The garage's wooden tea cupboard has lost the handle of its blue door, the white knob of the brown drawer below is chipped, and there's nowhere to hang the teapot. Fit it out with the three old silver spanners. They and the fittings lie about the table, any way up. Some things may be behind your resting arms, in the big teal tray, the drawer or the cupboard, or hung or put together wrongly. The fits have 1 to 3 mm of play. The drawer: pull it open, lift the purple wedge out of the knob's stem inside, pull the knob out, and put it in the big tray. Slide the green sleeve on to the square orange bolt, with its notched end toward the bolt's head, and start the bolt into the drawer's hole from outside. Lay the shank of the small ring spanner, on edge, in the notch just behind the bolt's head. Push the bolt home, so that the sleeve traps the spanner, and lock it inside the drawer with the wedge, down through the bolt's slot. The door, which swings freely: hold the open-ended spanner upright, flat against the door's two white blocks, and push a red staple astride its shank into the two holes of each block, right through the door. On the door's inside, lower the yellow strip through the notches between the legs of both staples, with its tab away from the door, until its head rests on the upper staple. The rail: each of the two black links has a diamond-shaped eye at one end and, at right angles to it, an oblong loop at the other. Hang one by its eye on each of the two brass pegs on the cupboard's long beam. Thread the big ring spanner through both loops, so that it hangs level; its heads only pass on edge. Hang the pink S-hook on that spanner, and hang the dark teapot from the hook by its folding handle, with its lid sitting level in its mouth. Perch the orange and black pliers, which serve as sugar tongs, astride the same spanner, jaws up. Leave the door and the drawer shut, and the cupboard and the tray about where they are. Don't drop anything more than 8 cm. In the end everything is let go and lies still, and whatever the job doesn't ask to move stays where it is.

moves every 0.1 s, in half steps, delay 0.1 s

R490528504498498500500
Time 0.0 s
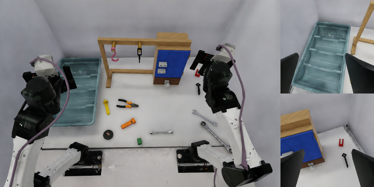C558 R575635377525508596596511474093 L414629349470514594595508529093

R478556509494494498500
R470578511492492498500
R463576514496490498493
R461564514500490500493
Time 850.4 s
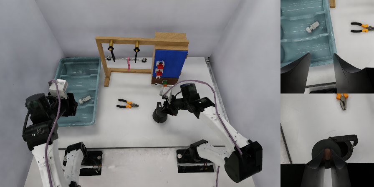C558 R529698345423559523531504595009 L420666339508550586600500490046

R534518500505488514491
R526526503507488516491
R532538509503494516491
R524528509503496514491
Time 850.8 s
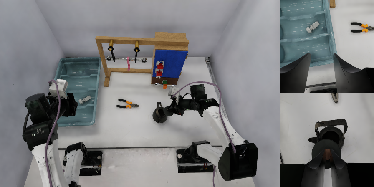C558 R538703348421556526532502595009 L420666339508550586600500490046

R492516510507492514491
R470510509507490514491
R462514508505492514491
R466506504501492512491
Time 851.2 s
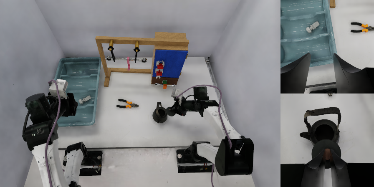C558 R541708351421554528533499594009 L420666339508550586600500490046

R468500503499496512491
R470498503498496510491
R468502499496498510491
R470506497492498508491
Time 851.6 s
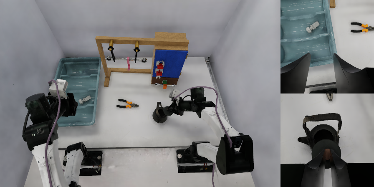C558 R538709352419552528531497595009 L420666339508550586600500490046

R474506499492500506491
R476506501492500504491
R480506501494500504491
R486506499494502504491
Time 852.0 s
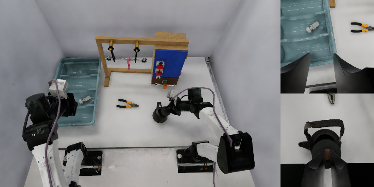C558 R535710352418551527530498595009 L420666339508550586600500490046

R492504496494502504491
R494502496494502502491
R494500496494500502491
R494500494494500502491
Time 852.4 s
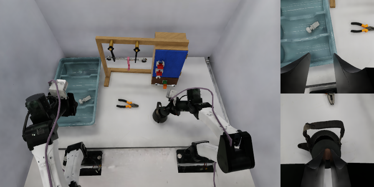C558 R534711353418550527531498595009 L420666339508550586600500490046

R492500494494500502491
R492500494494500502491
R492500494494500502491
R494500494494500504491
R494500494494500504491
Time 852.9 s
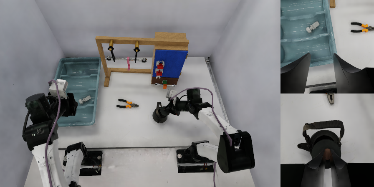C558 R534711353418551528531498595009 L420666339508550586600500490046

R494500494494498504491
R494500494494498502491
R494500494494498502491
R494498494494498502491
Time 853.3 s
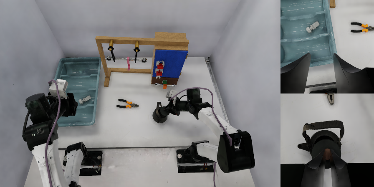C558 R534711353418551528531498595009 L420666339508550586600500490046

R494498494496498502491
R494498494
R494498494494498502491
R494498494494498502491
R494498494
R494498494
R494498494
R496496494
R496496496
R498494496
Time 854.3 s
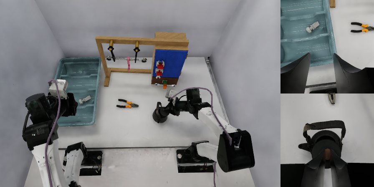C558 R534712352418551526531500595009 L420666339508550586600500490046

R498494498
R496494498
R496494498
R496492498
R490498500500498504491
R484502503
R484502503
R484504505502496502491
R486508505
R486510505
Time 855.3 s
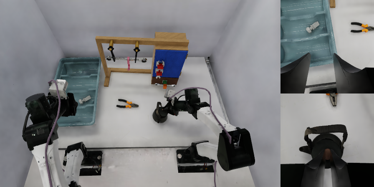C558 R531712352417550525529500596009 L420666339508550586600500490046

R486510505504498500491
R486510507
R488512507
R492510506
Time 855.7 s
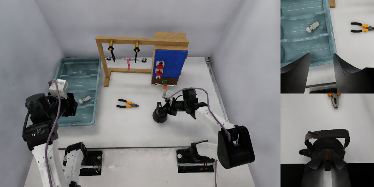C558 R529713353417550524527499596009 L420666339508550586600500490046

R498506504
R500502504
hold
hold
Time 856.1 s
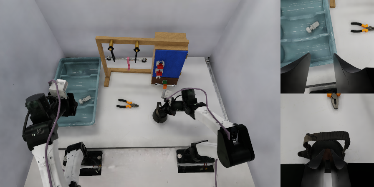C558 R528714353417550524527499596009 L420666339508550586600500490046

hold
hold
hold
hold
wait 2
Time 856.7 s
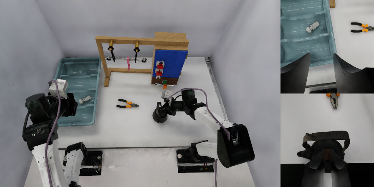C558 R528714353417550525528499596009 L420666339508550586600500490046

hold
R500504500
R500508500
R500512500
R500514500
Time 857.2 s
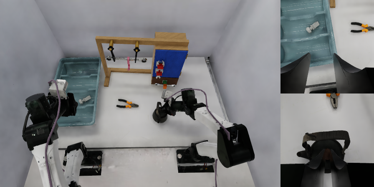C558 R528715353417550525528498596009 L420666339508550586600500490046

R500514502
R498512502
R500512502
R500512502
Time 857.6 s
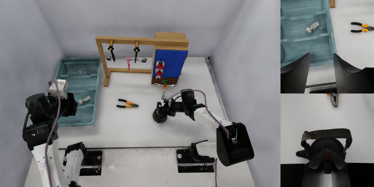C558 R528717353417550525528499596009 L420666339508550586600500490046

R504510500
R508506500
R510506500
R512506497500500496491
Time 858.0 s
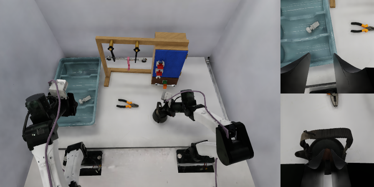C558 R528717353417550525528498596009 L420666339508550586600500490046

R508510496495500486491
R504512496493500478491
R504516498491502470491
R504518500490502464491
R506518502490502466491
R506520500489502468491
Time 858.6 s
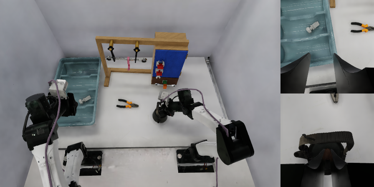C558 R527718354422558525528497596009 L420666339508550586600500490046

R510524498491502476491
R500500500500500500491
R500500500500500500491
hold
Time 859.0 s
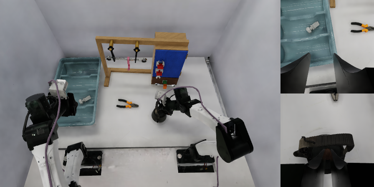C558 R526718354426563524527495596009 L420666339508550586600500490046

hold
hold
R500500500
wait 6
R502498498500500502491
R506498496500500504491
R508496496498500506491
R510496492498500508491
R512494489498500510491
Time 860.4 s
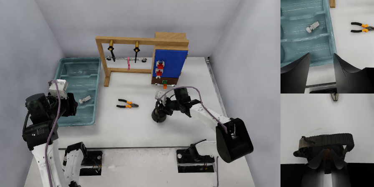C558 R526718354426562524527496596009 L420666339508550586600500490046

R511494487501498512491
R508490490505498522491
R504490492507498532491
R500492494509496528491
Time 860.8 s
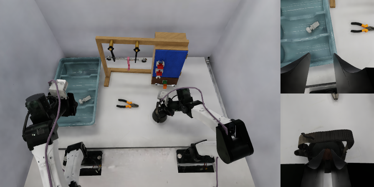C558 R528718354423559524529498596009 L420666339508550586600500490046

R498498494505496520491
R500502494502496510491
R506504492500498506491
R508504492500498502491
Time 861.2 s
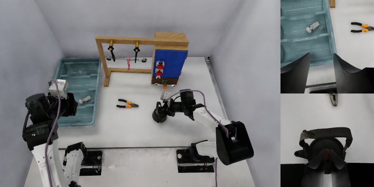C558 R528717354418551525528498596009 L420666339508550586600500490046

R510506492500498498491
R506510492497498488491
R504512492495498480491
R502514494493500472491
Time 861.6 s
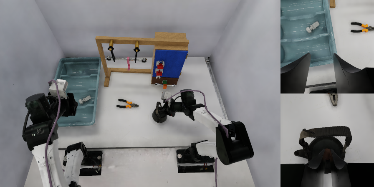C558 R529717354418551525528498596009 L420666339508550586600500490046

R502518496490502466491
R502518498493502468491
R504518498493502470491
R508520498495502478491
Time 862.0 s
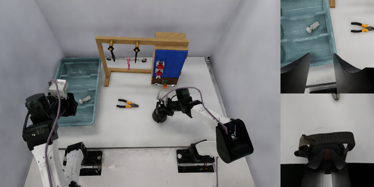C558 R527719354425562523527497596009 L420666339508550586600500490046

R508520498495502484491
R510518496498502490491
R510518496498502490491
R510518496498502492491
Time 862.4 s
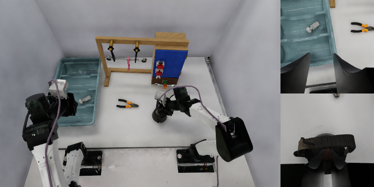C558 R527719354428565522527497596009 L420666339508550586600500490046

R510518496498502492491
R510518496498502492491
R510518496498502492491
R510518496498502492491
R510518496498502492491
R504510498498500496514
R500502500500500500514
R500502500500500500513
hold
R508490494
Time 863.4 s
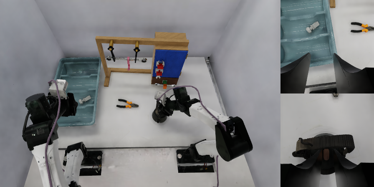C558 R527719354428566523528497596022 L420666339508550586600500490046

R518480491
R527466487500500502521
R533452484500498502521
R532432489503494512540
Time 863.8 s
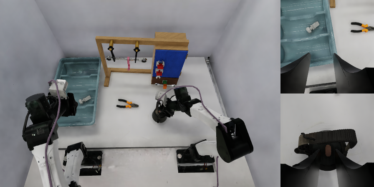C558 R530719353429567522529498596035 L420666339508550586600500490046

R524418491505488520526
R516414491505482528540
R509416488505478532526
R499434486505480528518
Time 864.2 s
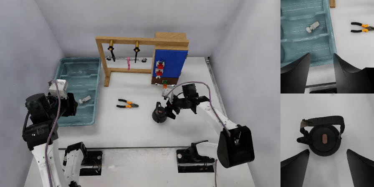C558 R535711353426563522529500596081 L420666339508550586600500490046

R491452484505484520500
R487468485505486514500
R488472491507490512500
R490472496506492510500
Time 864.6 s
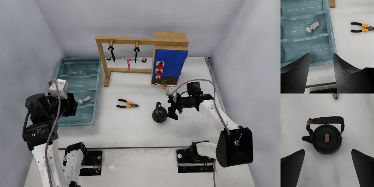C558 R536708352421559519525503597091 L420666339508550586600500490046

R490472498506494510500
R492472500508494510500
R492472500508494510500
R492472500508494510500
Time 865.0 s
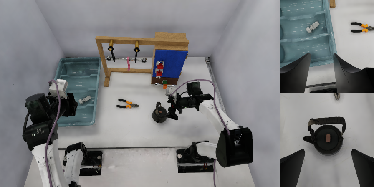C558 R536707351421558518524503597091 L420666339508550586600500490046

R492472500508494508500
R492472500506494508500
R492474500506494508500
R492472502508494508500
R492472502508496508500
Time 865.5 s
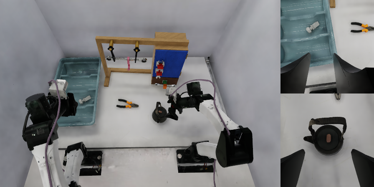C558 R536707351421558518524503597091 L420666339508550586600500490046

R492472502508496508500
R492472502508496508500
R492472502508496508500
R492472502508496508500
R492474502506496508500
R494480504506496508500
R496488502
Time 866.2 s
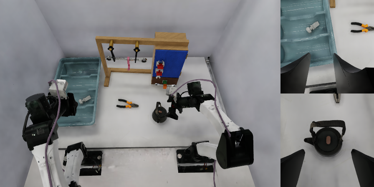C558 R535705351419556518523501597091 L420666339508550586600500490046

hold
hold
hold
hold
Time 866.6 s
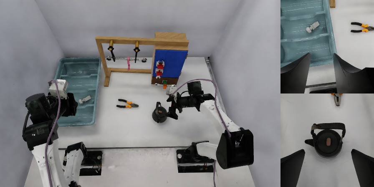C558 R535704351418555518522501598091 L420666339508550586600500490046

R486508505500500500500
R474514507
R468520511
R470526509496502496500
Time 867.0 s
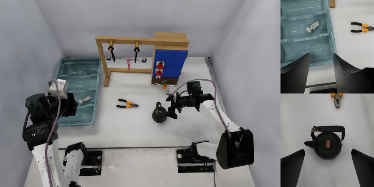C558 R533703352417553517520499598091 L420666339508550586600500490046

R478536511494506494500
R486542509492508492500
R490542508492508492500
R492542506492508492500
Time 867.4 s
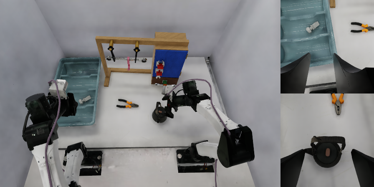C558 R528704353416552516518498598091 L420666339508550586600500490046

R490542504492508492500
R490542504492508492500
R496538502494508492500
R502536504494510492500
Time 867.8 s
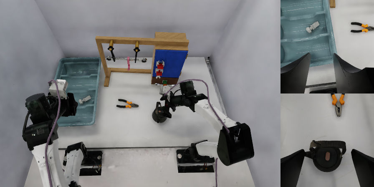C558 R526705353416552516518499598091 L420666339508550586600500490046

R506534502494510494500
R506532500494508494500
R506532498494508494500
R506530498494506492500
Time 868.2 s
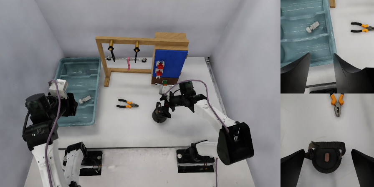C558 R525706354416552517519499598091 L420666339508550586600500490046

R506530498492506492500
R506530498492506492500
R506530498494506492500
R506528498494506492500
R506528498494506492500
R506528498494506492500
R506528498494506492500
R506528498494506492500
R506528498494506494500
